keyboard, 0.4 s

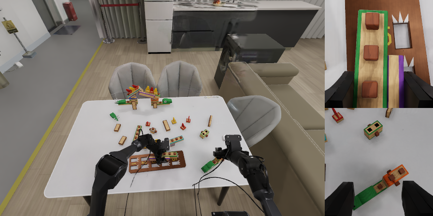R 310 675 353, 1 74 67, 100 -1 1, 50. L 15 872 413, 47 88 0, 1 -1 -100, 47. Camera 907, 0 72 69, 100 0 0

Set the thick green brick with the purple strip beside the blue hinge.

L> x46
